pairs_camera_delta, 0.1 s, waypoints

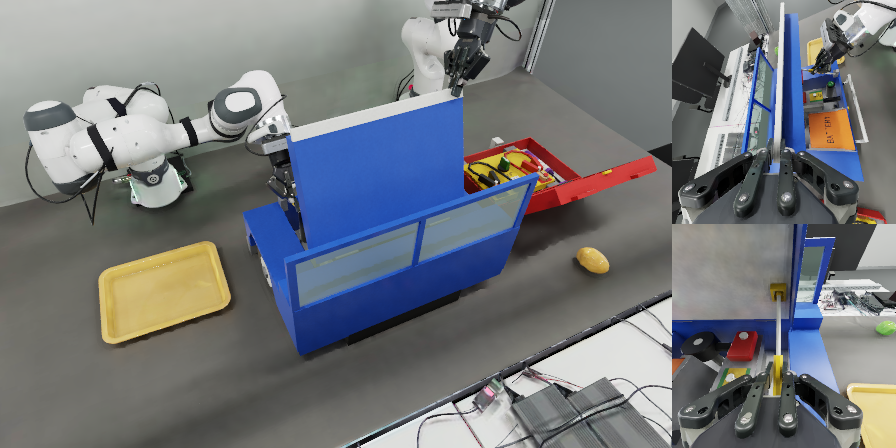R -89 -46 1177, 32 95 -1, -91 31 -29, 15. L 268 -302 1054, -29 93 23, -43 -34 84, 12. Camera 1077, 0 -70 -71

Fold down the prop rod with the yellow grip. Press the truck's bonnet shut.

R: position x=+0 y=-1 z=+1 rotation rx=-0.1 ry=+0.0 rz=-0.1 grip=-15 | L: position x=+21 y=+24 z=-43 rotation rx=+1.9 ry=-3.0 rz=-0.5 grip=-12
